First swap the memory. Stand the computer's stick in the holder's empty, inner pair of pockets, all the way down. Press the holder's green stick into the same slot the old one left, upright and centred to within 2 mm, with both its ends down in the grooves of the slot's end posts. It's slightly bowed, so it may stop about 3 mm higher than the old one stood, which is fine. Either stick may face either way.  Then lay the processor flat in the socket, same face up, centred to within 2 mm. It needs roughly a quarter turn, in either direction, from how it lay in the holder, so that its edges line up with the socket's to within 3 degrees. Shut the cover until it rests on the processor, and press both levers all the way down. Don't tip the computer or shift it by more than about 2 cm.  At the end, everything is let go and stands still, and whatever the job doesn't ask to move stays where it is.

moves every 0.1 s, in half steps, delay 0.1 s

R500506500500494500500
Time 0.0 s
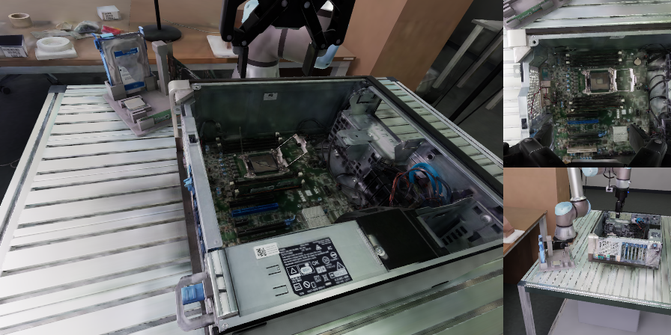C546 R515540330500600505598499522088

R503512499500488500500
R505528499500470500500
R506538497500458500500
R509556496498438499460
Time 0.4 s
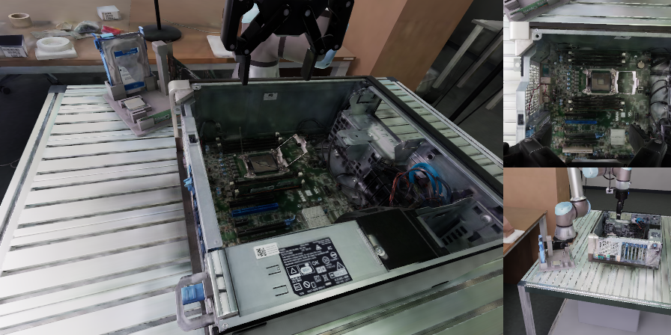C546 R515543330500600504594499533088

R510568494498428499460
R513578494498418499460
R514580492498416499460
R515580495498414499469
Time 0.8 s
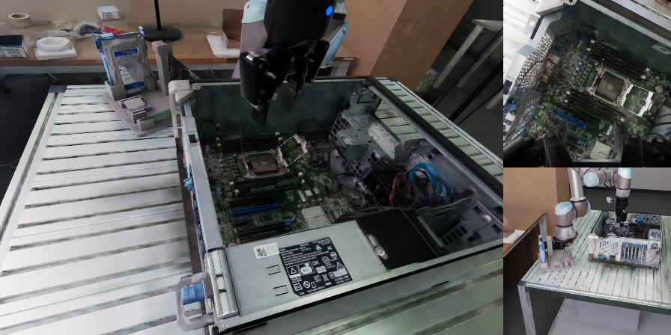C546 R517555328499600503570499572052

R515582495498412499479
R515580495499414497489
R516580493499414497500
R515570495499426497500
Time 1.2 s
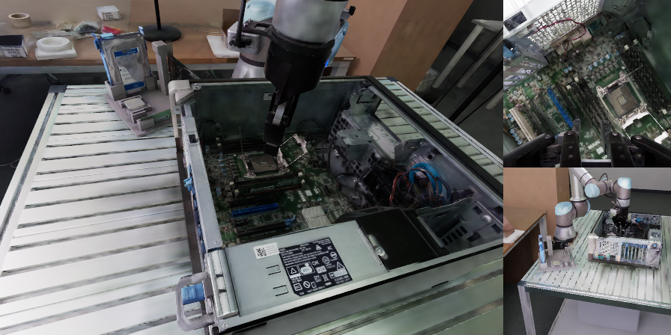C546 R520570327499600501521499598026

R512562495499434497500
R508544498499452497500
R506534497500462500500
R504522498500478500500
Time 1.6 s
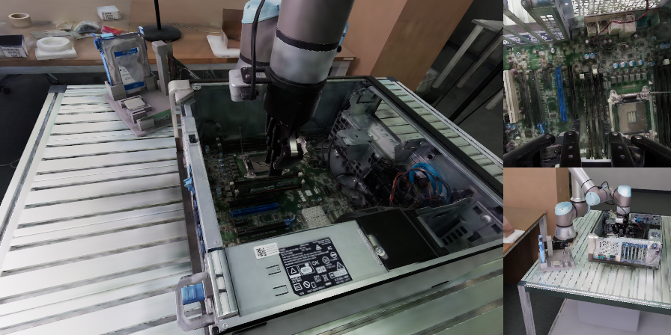C546 R522580326500600500482500598026

R503516499500484500500
R502510501500492500500
R502508501500494500500
R500504500
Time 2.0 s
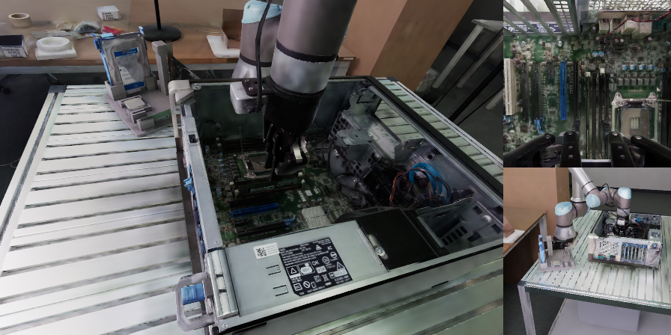C546 R522583326500600500473500596026

hold
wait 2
R502510501
R504518500
R505532499
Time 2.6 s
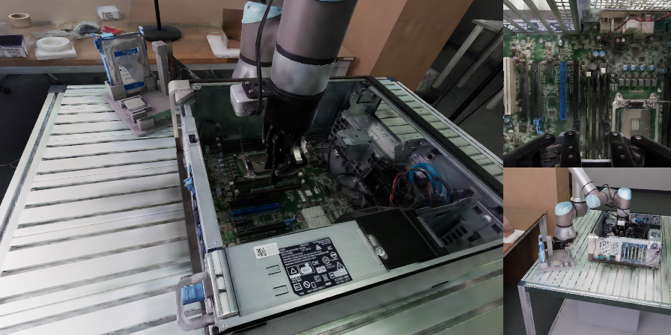C546 R523584326500600500472500596026

R505538499
R504538500
R502530501
R502520501
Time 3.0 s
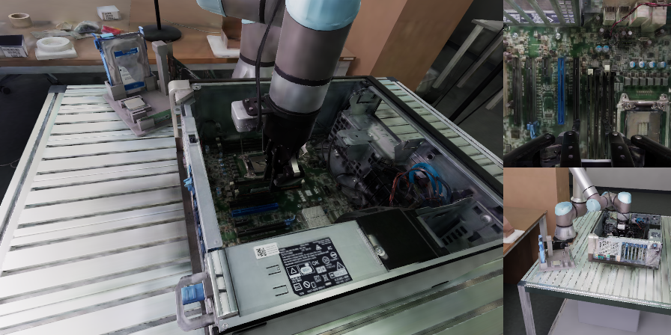C546 R523590326500600500472500596026

R500512500
R500506500500500500474
R500502500500500500474
R500502500500500500474
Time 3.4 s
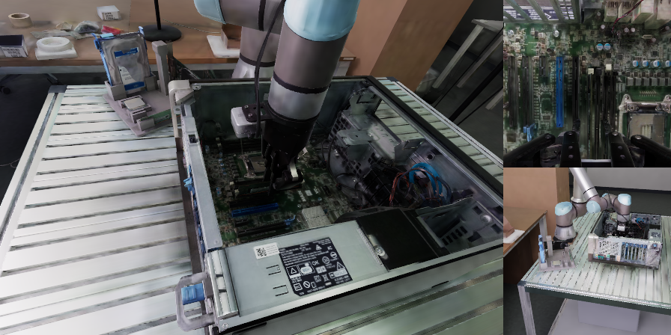C546 R523592326500600500472500596018

R500500500500500500489
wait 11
R500494500
R500486500
R500474500
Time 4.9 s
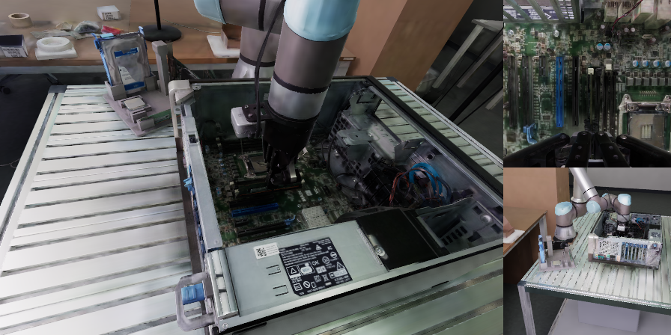C546 R523592326500600500472500596002

R500470500
R500456500
R499446497
R499448497
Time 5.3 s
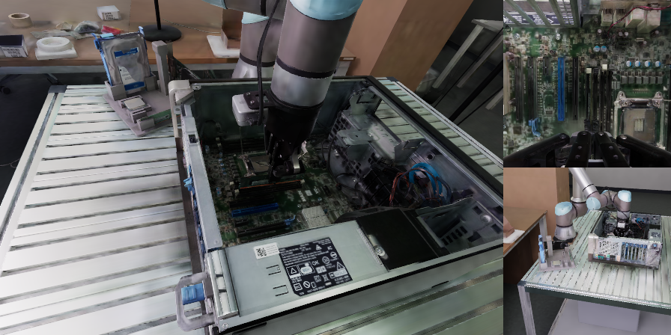C546 R524586326500600500472500596002

R499460497
R499476497
R499484497
R499494497
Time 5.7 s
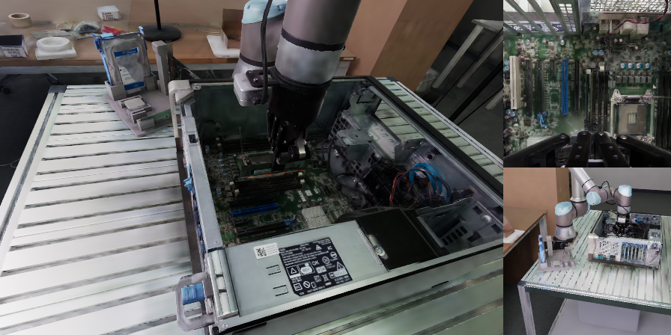C546 R523579326500600500472500596002

R501496498
hold
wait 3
R498488499
R498478499
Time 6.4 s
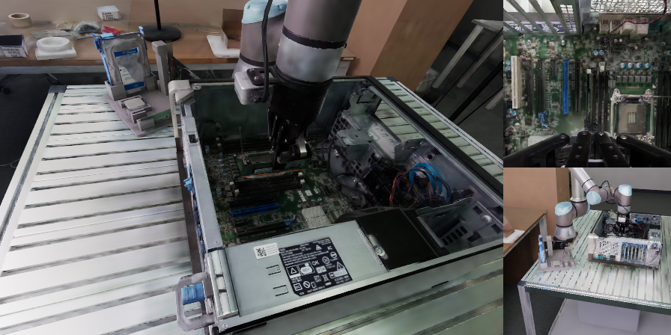C546 R524579326500600500472500596002

R498448499
R498428499
R498392499
R497376501
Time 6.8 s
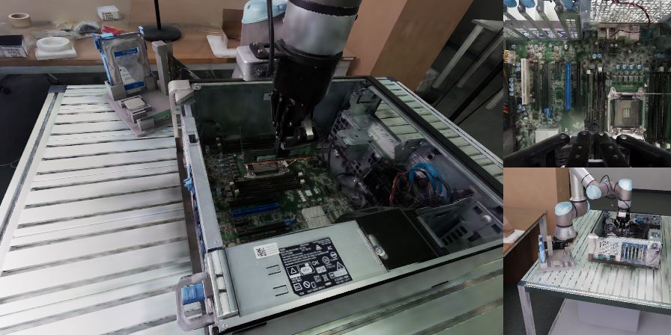C546 R524569326500600500472500596002

R477376519500494500498
R457392537500490500498
R425432567500484500498
R407462582500480500498
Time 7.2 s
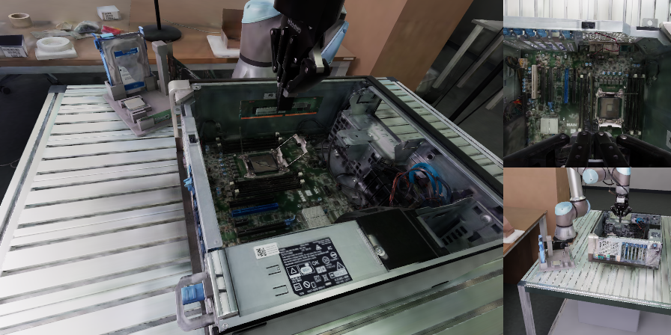C546 R518548331500600500468500595002

R394492598500478500498
R394498598500478500498
R394502598500478500498
R394502598500478500498
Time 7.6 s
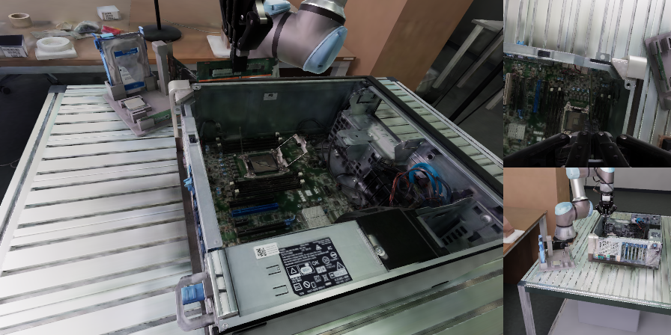C546 R500545347500600500456500590002

R394502598500478500498
R393502599500478500498
R394502598501476498498
R395502599501476498498
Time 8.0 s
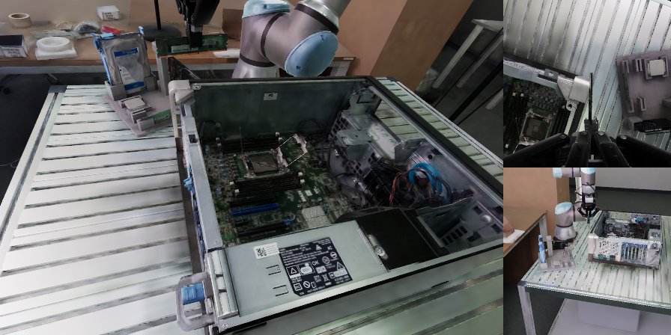C546 R480545365500600500443500582002

R395506599500478500498
R395510599500478500498
R410542582500482500498
R425570567501484498498
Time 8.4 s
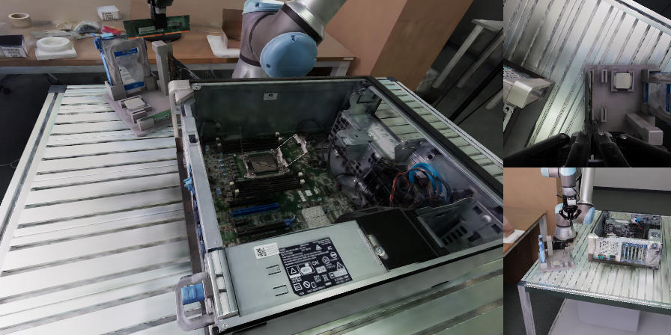C546 R461546383500600500432500573002

R459606538500492500498
R479618520
R498608503
R499586502
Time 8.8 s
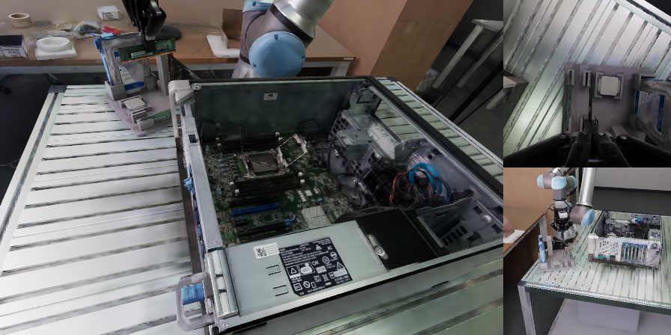C546 R453564390500600500428500570002

R502556501
R503542499
R503524499
R500516500
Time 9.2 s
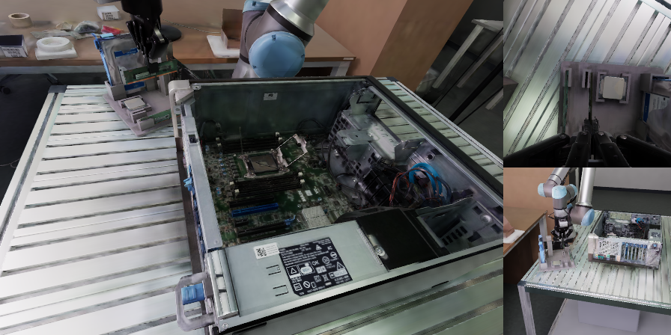C546 R453574390500600500428500570002

R500506500
hold
hold
hold
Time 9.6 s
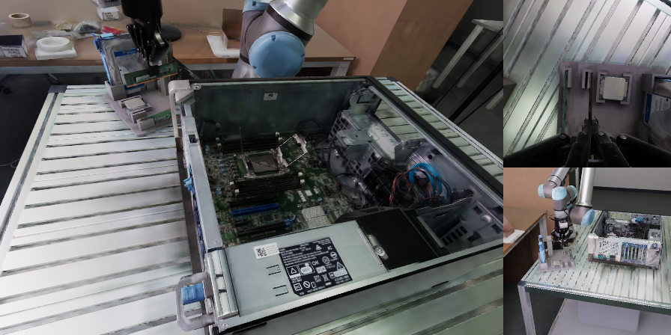C546 R453575390500600500428500570002

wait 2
R503514499
R504524498500502500498
R504548493500506500498
R505562491500510500498
R504564493501508498498
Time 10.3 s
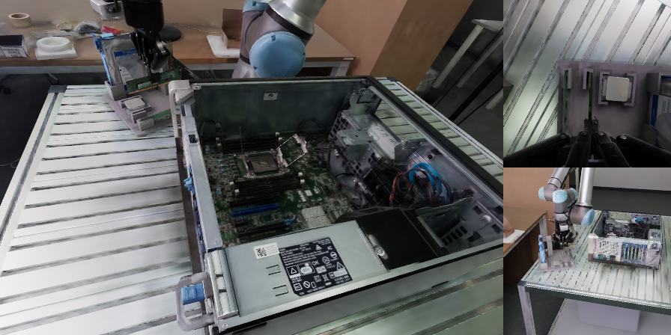C546 R454581389500600500430500571002

R505552496
R501534498
R503524499
R500512500
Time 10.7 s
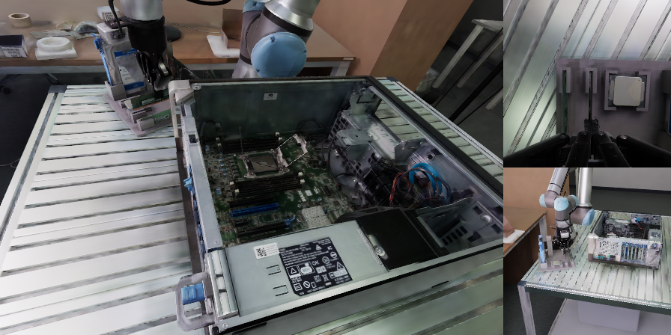C546 R454590388500600500432500573002

R500508500
R499506502
R499506502
R500506500
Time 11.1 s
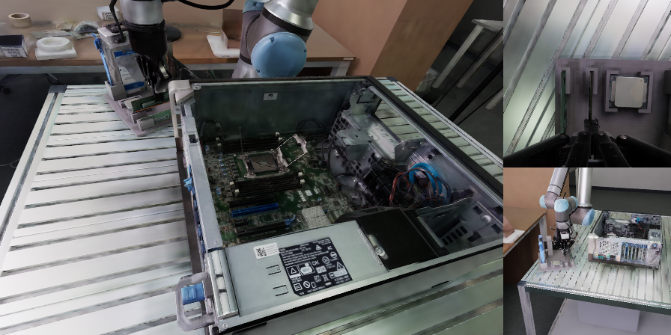C546 R454591388500600500432500573002

R500506500
R500504500
hold
hold
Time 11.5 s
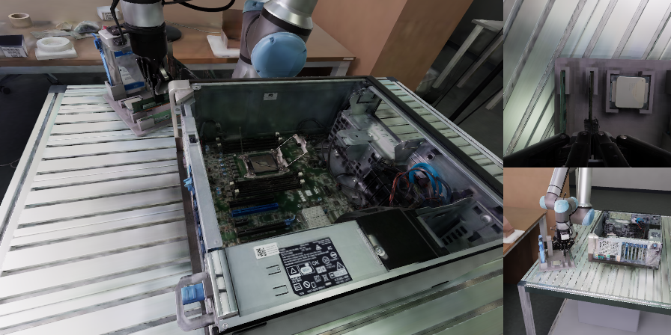C546 R454592388500600500432500573002

hold
R499506502
R499512502
R500518500
R500520500
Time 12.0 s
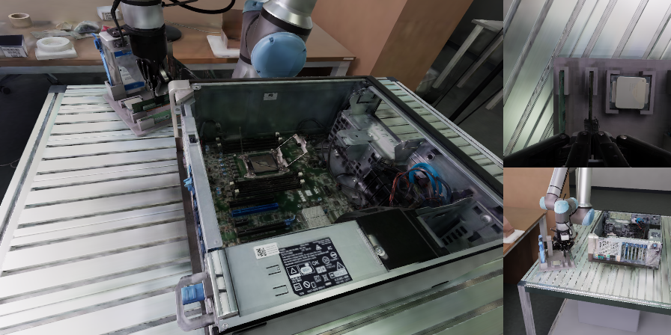C546 R454593388500600500432500573002

R500522500
R500520500
R500516500
R500510500
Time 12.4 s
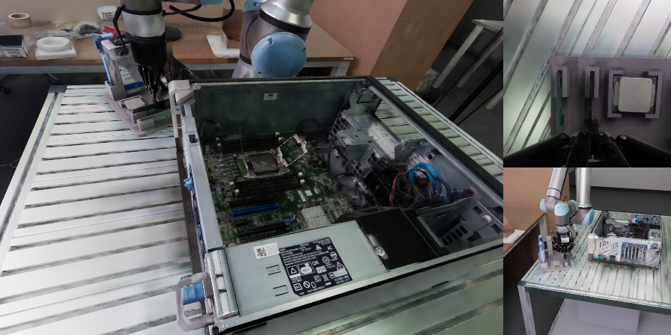C546 R454597388500600500432500573002

R502506501
hold
hold
hold
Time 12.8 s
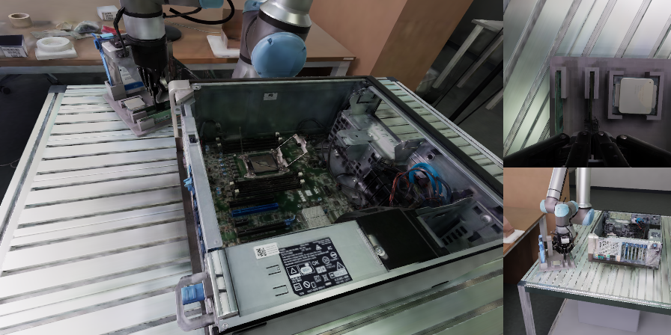C546 R454598388500600500432500573002

hold
R502500501500502500520
R502500501500502500520
R502500501500502500520
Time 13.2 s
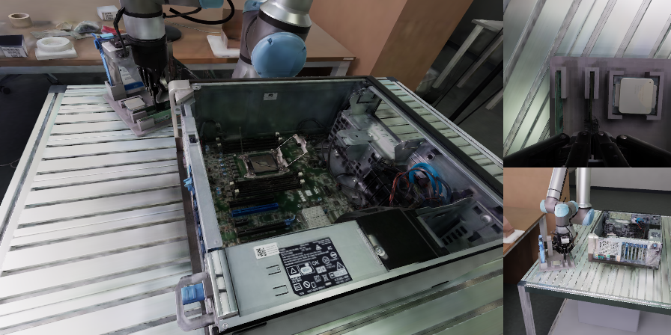C546 R454598388500600500432500574007

R500500500500500500509
hold
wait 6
R500492500
R500482500
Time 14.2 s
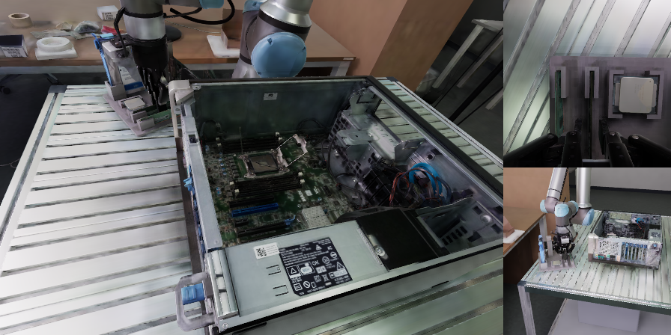C546 R454598388500600500432500574022

R502466497
R504458493
R515472479
R527488467
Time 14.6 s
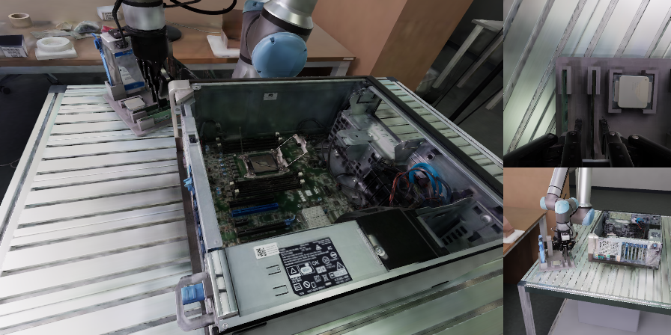C546 R455592387500600500432500574022

R528502465
R522502474
R513502487
R508500491
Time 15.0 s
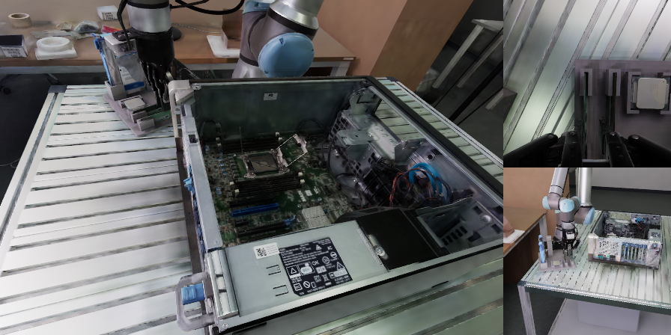C546 R459592382500600500432500574022

hold
hold
hold
hold
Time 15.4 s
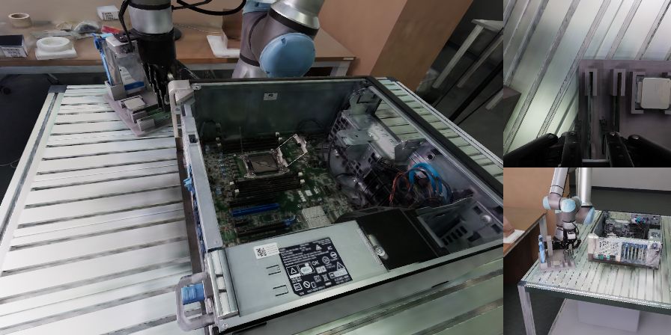C546 R460592381500600500432500574022

R500510500
R500520500
R500530500
R500530500
R502524501
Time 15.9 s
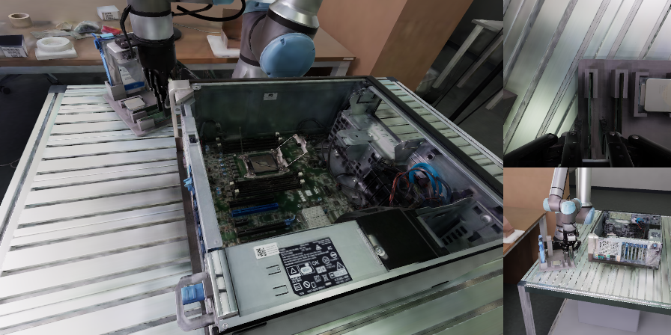C546 R460595381500600500432500574022

R502514501
R502506501500500500478
R500502500500500500478
R502502501500500500479
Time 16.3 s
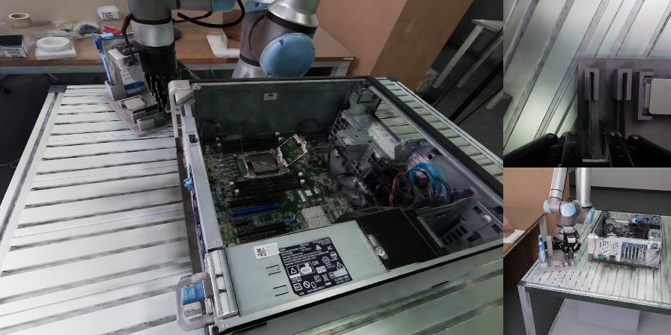C546 R460598381500600500432500574014

R500502500500500500493
hold
hold
hold
